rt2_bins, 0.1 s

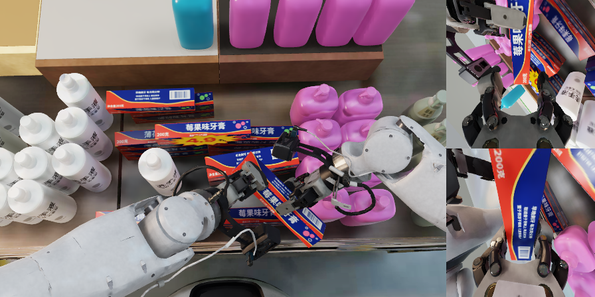R 356 -118 257, -31 69 -65, 59 -39 -70, 51. L 388 -38 311, 40 -55 -73, -41 61 -68, 67. Camera 242 12 1127, 26 -1 -97, -3 -100 0

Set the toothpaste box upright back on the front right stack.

0 128 128 127 128 128 128 181 130 126 126 128 128 128 112
